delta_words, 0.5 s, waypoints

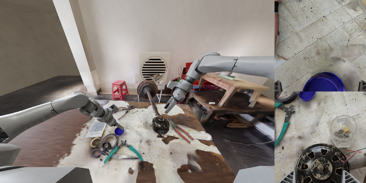R 220 403 434, -43 90 -9, 28 22 94, 61. L -159 578 433, 28 90 33, 76 1 -65, 104. Base. Camera 667, 0 50 87, 100 0 0

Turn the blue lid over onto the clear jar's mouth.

R right 0 tipaway 0 open 1 L left 3 down 22 near 14 tipaway 0 open 1 B500500500
